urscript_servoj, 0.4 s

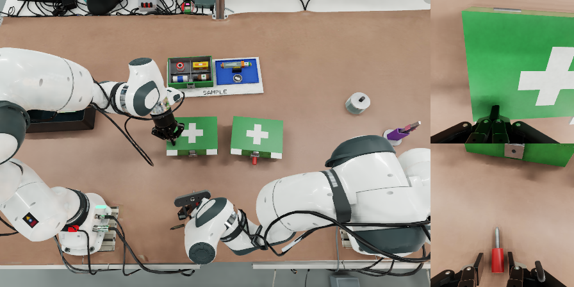R joints 95 39 -1 -107 -50 141 122, 29 112 14, 48 13 -87, 25 -97 0, 35. L joints -42 8 0 -143 -31 135 -21, 256 199 88, -38 -15 -91, 9 -99 13, 0. Camera -99 25 1034, 35 1 -94, 0 -100 -1
servoj([1.6616, 0.6771, -0.0246, -1.8748, -0.8762, 2.4539, 2.1226]) # right
rq_move(154) # right
servoj([-0.7376, 0.1365, -0.0043, -2.4884, -0.5373, 2.3531, -0.3738]) # left
rq_move(255) # left

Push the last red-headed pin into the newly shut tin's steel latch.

servoj([1.6594, 0.6699, -0.0200, -1.8791, -0.8660, 2.4423, 2.1145]) # right
rq_move(255) # right
servoj([-0.7467, 0.1492, -0.0147, -2.5266, -0.5476, 2.4200, -0.3385]) # left
